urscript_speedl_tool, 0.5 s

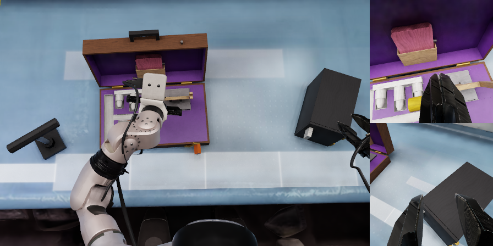R 350 724 203, -42 47 78, 88 1 47, 32. L -62 798 305, 8 64 77, 100 -1 -10, 0. Camera 940, 0 96 27, 100 0 0

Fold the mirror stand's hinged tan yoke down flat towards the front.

speedl(in_tool([0.000, 0.000, 0.000, 0.00, 0.00, 0.00]), a=5) # right
rq_move(155) # right
speedl(in_tool([-0.103, 0.011, -0.004, 0.00, -0.01, 0.00]), a=5) # left
rq_move(255) # left
